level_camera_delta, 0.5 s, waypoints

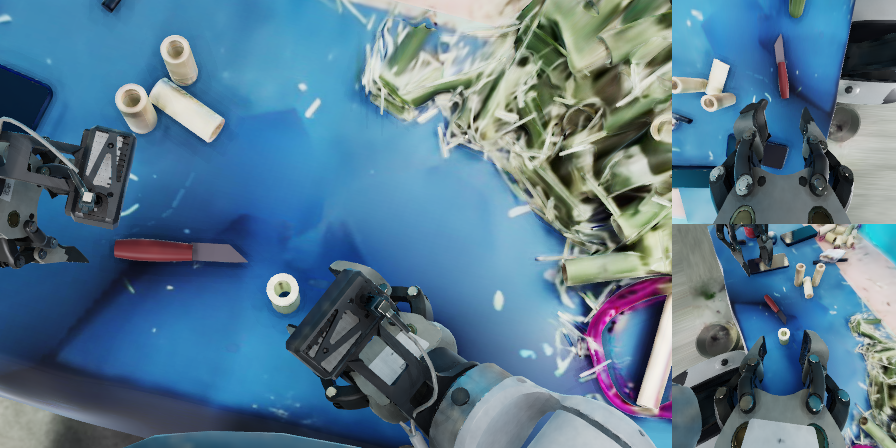R -13 856 116, -68 49 55, 62 0 78, 49. L -211 898 188, 47 88 -8, -15 0 -99, 41. Camera 995, 0 98 21, 100 0 0

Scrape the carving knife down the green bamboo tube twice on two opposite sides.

R502498499500500500501 L498497502501500500501
